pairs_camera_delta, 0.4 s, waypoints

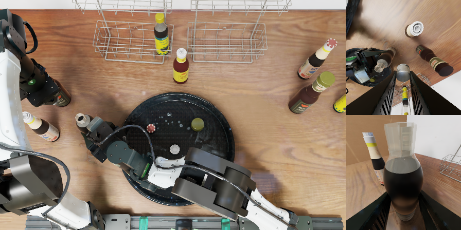R -235 38 831, -75 -52 41, 64 -72 25, 51. L -306 -46 714, 0 33 95, -67 -70 24, 28. Camera 896, 0 -34 -94

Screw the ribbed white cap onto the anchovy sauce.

R: position x=-7 y=+8 z=+1 rotation rx=-0.4 ry=-1.4 rz=-2.8 grip=-41 | L: grip=-1
